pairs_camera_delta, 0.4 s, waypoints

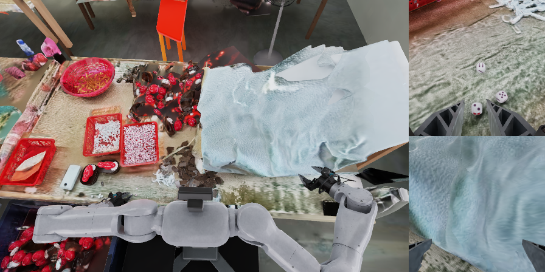R 486 169 1007, -37 -35 86, 89 -41 21, 78. L -435 347 1240, 38 -17 91, 85 47 -26, 20. Camera 1264, 0 -49 -87

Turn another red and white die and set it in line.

L: position x=+0 y=+3 z=+1 rotation rx=-0.1 ry=-0.1 rz=-0.1 grip=-20
